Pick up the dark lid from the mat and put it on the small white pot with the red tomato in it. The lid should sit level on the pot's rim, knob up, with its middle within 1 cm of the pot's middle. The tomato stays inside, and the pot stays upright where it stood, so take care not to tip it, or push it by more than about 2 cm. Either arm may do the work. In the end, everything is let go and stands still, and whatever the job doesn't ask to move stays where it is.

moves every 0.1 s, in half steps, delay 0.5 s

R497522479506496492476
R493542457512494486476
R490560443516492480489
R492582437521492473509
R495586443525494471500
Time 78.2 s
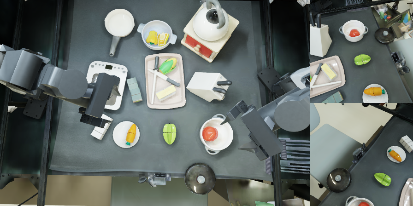C579 R549657258438567460444498583074 L473662278572566478471500404074

R498582450523494472500
R500582454523494472500
R504586459523494472500
R505586460523494472500
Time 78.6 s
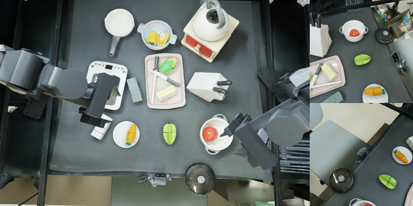C579 R547661251443571459440498580052 L473662278572566478471500404074

R507590461525494471500
R507592464525494471500
R508588467523494472500
R513568480518496476500
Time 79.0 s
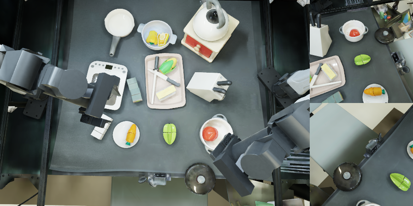C579 R545671242452580464436497577050 L473662278572566478471500404074

R516560487517496478500
R516552491515496481500
R512550489514496483500
R516554491515494481500
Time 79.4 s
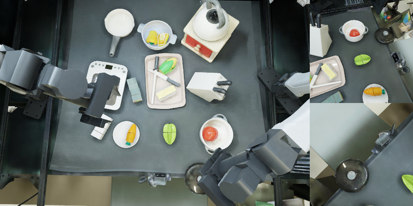C579 R543685234465589471433497574050 L473662278572566478471500404074

R519550493512494482500
R518544495511496483500
R519538496510496485500
R516536494510496485500
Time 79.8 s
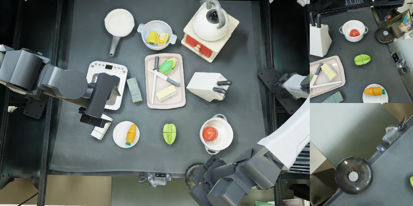C579 R543692231471593476431497573050 L473662278572566478471500404074

R516538494510496485500
R517538497510496485500
R519534501509496487500
R519528503508496488500
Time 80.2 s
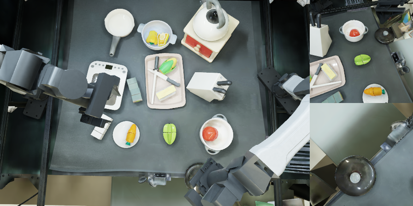C579 R543696229475595479431498572050 L473662278572566478471500404074

R518524502507496490500
R518522502507496490500
R518522502507496490500
R516522501507496490500
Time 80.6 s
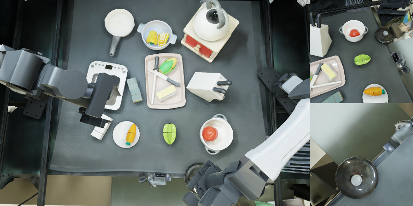C579 R542698228477595480430498571050 L473662278572566478471500404074

R513520502506496492500
R511514502503498495500
R505506503
hold
hold
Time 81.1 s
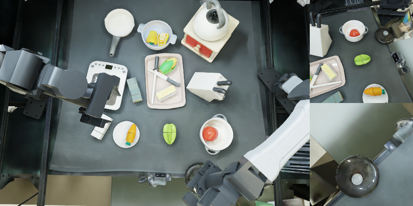C579 R543700228480596481430499571050 L473662278572566478471500404074

R491518489
R482538476
R478556468
R476562464
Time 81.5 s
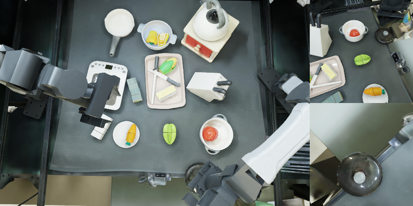C579 R545702228483597483429500570050 L473662278572566478471500404074

R477544470
R478532475496502507500
R480526479496502507500
R484528484496502507500
R488530489
R493532493
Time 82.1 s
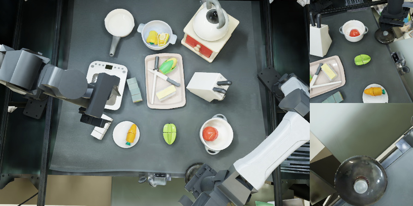C579 R544710226485598486428500570050 L473662278572566478471500404074

R492528494
R492528494
R493528496
R493528496
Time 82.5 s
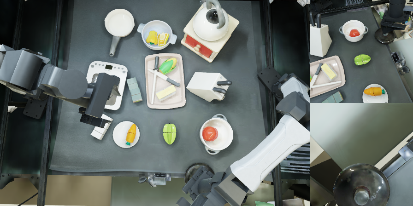C579 R542713223484597484428500570050 L473662278572566478471500404074

R495524497
R495518497
R494514498
R494512498
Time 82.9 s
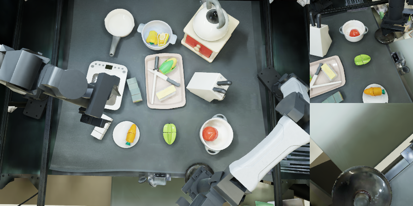C579 R542716223483597483428500569050 L473662278572566478471500404074

R496512499
R496512499
R497512501
R497508501
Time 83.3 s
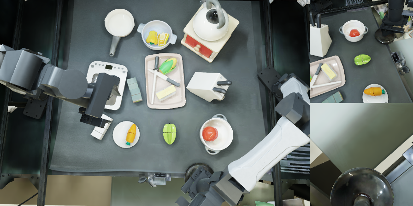C579 R541718223483597483428500569050 L473662278572566478471500404074

R499504502
hold
hold
hold
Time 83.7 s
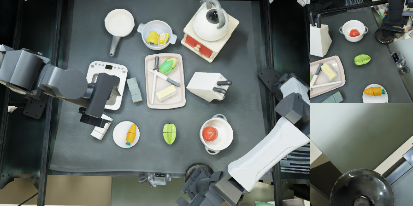C579 R541719222483597483428500569050 L473662278572566478471500404074

hold
R500498500500500500460
R500498500500500500460
R500498500500500500463
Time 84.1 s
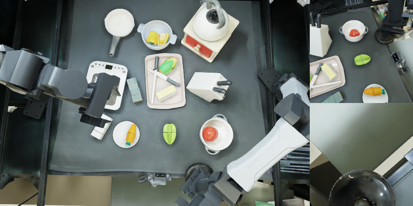C579 R541720222483597483428500569050 L473662278572566478471500404074

R500498500500500500477
R500498500500500500477
R500498500500500500477
R502472501
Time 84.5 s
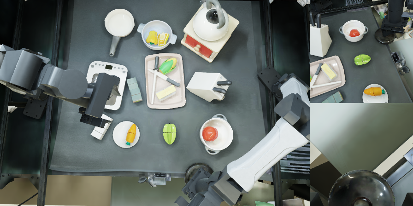C579 R541720222483597483428499570030 L473662278572566478471500404074

R502448504500502500490
R508406517500504500490
R513370528497506501490
R527358557496508502490
R539352582495508504490
R544380595495508504490
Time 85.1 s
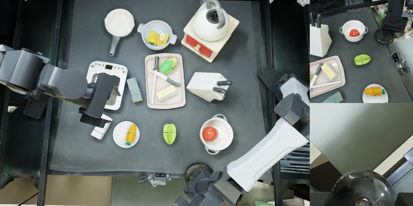C579 R541720223483597484428499570023 L473662278572566478471500404074

R543418601499510502490
R542452596501508498490
R528476565
R528480562
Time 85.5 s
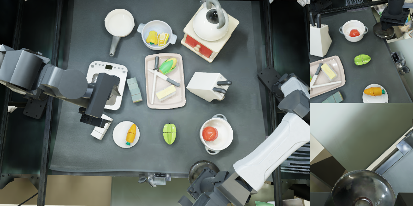C579 R544711225485598486429499571023 L473662278572566478471500404074

R530476566498502503490
R533472576495502504490
R521468558493502507490
R511470544492500509490
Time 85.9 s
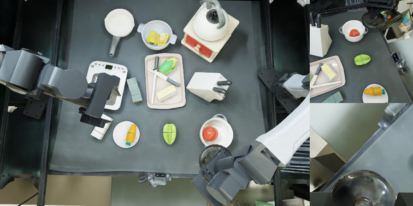C579 R551695240483597485433499574023 L473662278572566478471500404074

R511482537493498507490
R511488537495498504490
R509486533495498504490
R506484526494498506490
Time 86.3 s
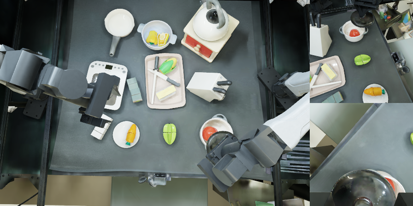C579 R557695251485598488435499576023 L473662278572566478471500404074

R507484522494498506490
R507484519494498506490
R503484517494498506490
R503484517494498506490
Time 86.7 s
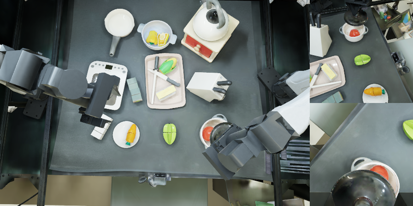C579 R560694258483598488437499577023 L473662278572566478471500404074

R503484517492498504490
R501484513492496504490
R498484506492496504490
R497486501494496506490
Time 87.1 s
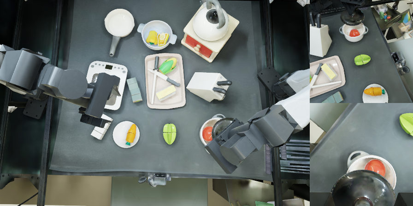C579 R562694261483598488437498578023 L473662278572566478471500404074

R498486499494496506490
R498486499494496506490
R498486499494496506490
R498488499493498503490
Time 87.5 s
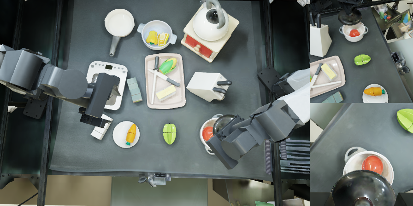C579 R563694264483598488438498578023 L473662278572566478471500404074

R498492499
hold
hold
hold
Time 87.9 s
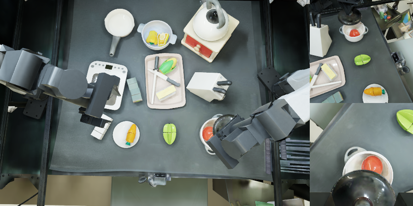C579 R562693264482598488437498578023 L473662278572566478471500404074

hold
hold
R481518497
R467534492
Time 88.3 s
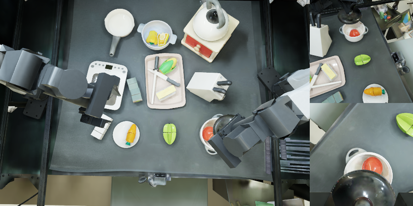C579 R562692264481597485436499577023 L473662278572566478471500404074

R458544491
R466544489
R477542492
R487540494
R491540496
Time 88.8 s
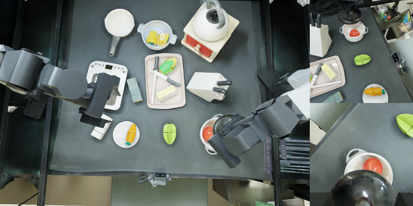C579 R561692263481597484437500577023 L473662278572566478471500404074

R492540497
R492536497
R492532497
R494530498
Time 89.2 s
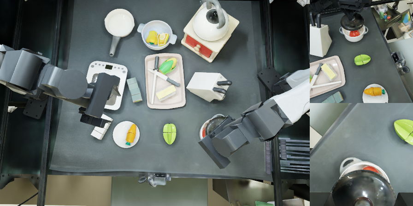C579 R557697262480597484437500577023 L473662278572566478471500404074

R496532499
R500532500
R500528500
R500522500
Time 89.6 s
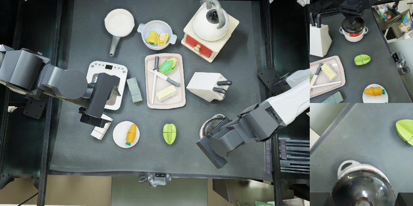C579 R556701262480597484437500577023 L473662278572566478471500404074

R500518500
R502516501
R503516502
R503514502
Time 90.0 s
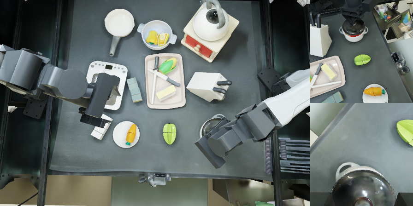C579 R555703262480597484437500577023 L473662278572566478471500404074

R502510501
hold
hold
hold
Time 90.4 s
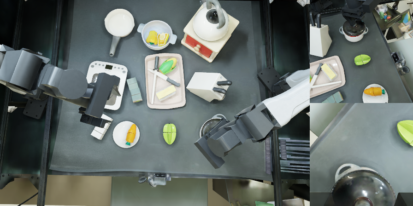C579 R555704262480597484437500577023 L473662278572566478471500404074

hold
R500498500501500503528
R500498500501500503528
R500498500502500501526
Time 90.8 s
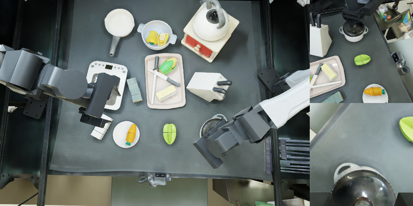C579 R555706262482597485437500577023 L473662278572566478471500404074

R500498500502500501506
hold
hold
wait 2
R501476503
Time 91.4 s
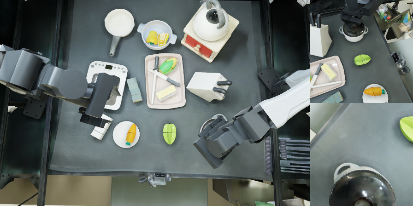C579 R555706262482597485437500577051 L473662278572566478471500404074

R501458503
R507424507
R512396511
R527382521
R541378532
R539416531
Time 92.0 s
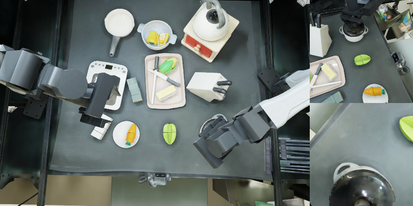C579 R555706262482597485437500577051 L473662278572566478471500404074

R532456524
R522486517504500493500
R514496512503500495500
R509494508
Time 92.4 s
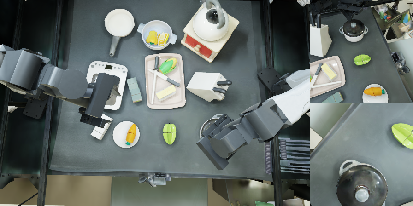C579 R555692262480597484437499577051 L473662278572566478471500404074

R506494506
R504494505
R501494503
R499494502
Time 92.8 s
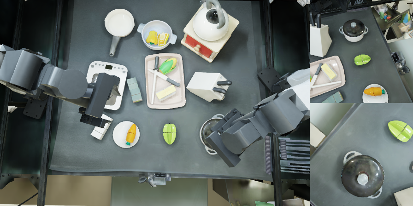C579 R559684265480597484437500577051 L473662278572566478471500404074

R497494501
R497494501
R498494499
R498496499
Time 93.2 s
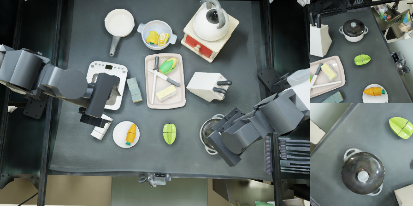C579 R560685265482597485436500577051 L473662278572566478471500404074

hold
hold
hold
hold
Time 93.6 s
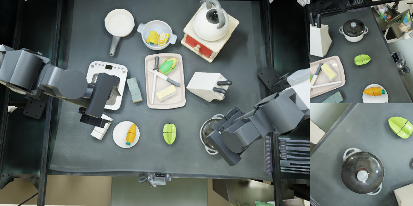C579 R560684266482597485437500577051 L473662278572566478471500404074

hold
hold
hold
hold
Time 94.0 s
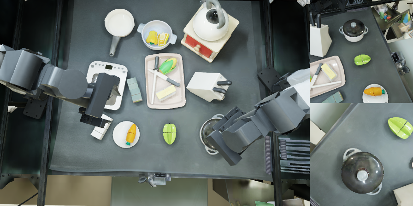C579 R560684266481597485437500577051 L473662278572566478471500404074

hold
hold
hold
hold
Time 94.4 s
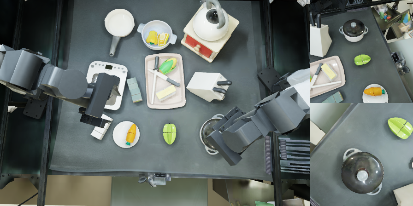C579 R560684266481597485437500577051 L473662278572566478471500404074

hold
hold
hold
hold
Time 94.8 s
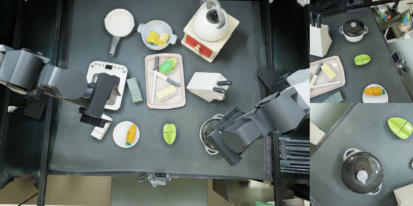C579 R560684266481597485437500577051 L473662278572566478471500404074

done
